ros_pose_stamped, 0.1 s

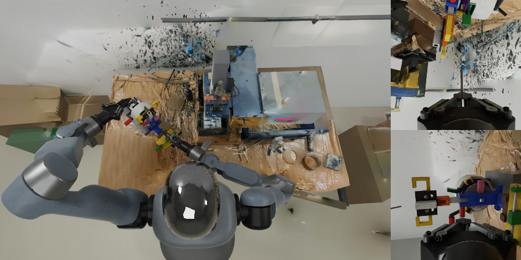R 380 159 223, 59 80 -13, -9 -9 -99, 0. L 459 281 434, 77 -54 -35, 56 83 -4, 4. Camera -16 -15 1283, 36 1 -93, -1 -100 -1
right_pose: {position: {x: 0.3797, y: 0.1586, z: 0.2232}, orientation: {x: -0.712, y: 0.241, z: -0.199, w: 0.629}}
right_gripper: {position: 0.0000}
left_pose: {position: {x: 0.4589, y: 0.2805, z: 0.4336}, orientation: {x: 0.231, y: 0.789, z: -0.183, w: 0.539}}
left_gripper: {position: 0.0044}

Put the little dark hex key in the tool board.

right_pose: {position: {x: 0.3797, y: 0.1586, z: 0.2233}, orientation: {x: -0.712, y: 0.241, z: -0.199, w: 0.629}}
left_pose: {position: {x: 0.4571, y: 0.2736, z: 0.4296}, orientation: {x: 0.246, y: 0.790, z: -0.183, w: 0.530}}
left_gripper: {position: 0.0000}
